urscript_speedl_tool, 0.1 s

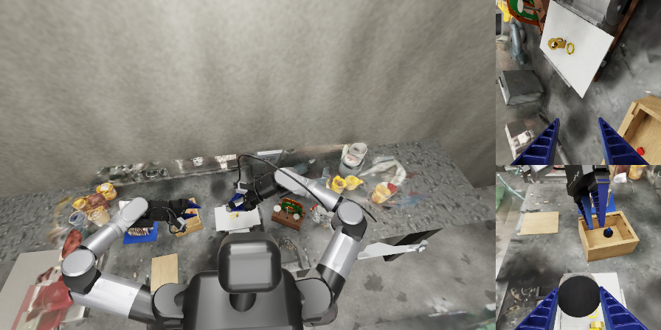R -83 911 500, -83 55 -14, -17 0 99, 44. L -250 981 508, 73 63 27, -48 74 -47, 44. Camera 1155, -1 78 62, 100 1 0

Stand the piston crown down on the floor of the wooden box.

speedl(in_tool([0.027, -0.014, -0.004, -0.02, 0.51, -0.06]), a=5) # right
rq_move(255) # right
speedl(in_tool([0.066, -0.059, 0.017, 0.61, 0.33, 0.24]), a=5) # left
rq_move(140) # left
